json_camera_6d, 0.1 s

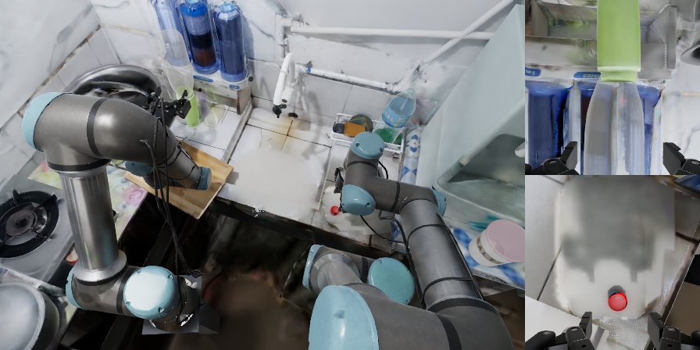R 253 83 991, -1 51 86, 9 86 -50, 61. L -301 -286 1016, 17 -85 50, -99 -15 8, 88. Camera 986, 1 -51 -86
{"right": {"position": [0.253, 0.083, 0.991], "rotation": [0.996, -0.074, 0.050, 0.089, 0.860, -0.503], "gripper": 0.061}, "left": {"position": [-0.301, -0.286, 1.016], "rotation": [-0.004, 0.505, 0.863, -0.986, -0.147, 0.081], "gripper": 0.088}}

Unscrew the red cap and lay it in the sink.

{"done": true}
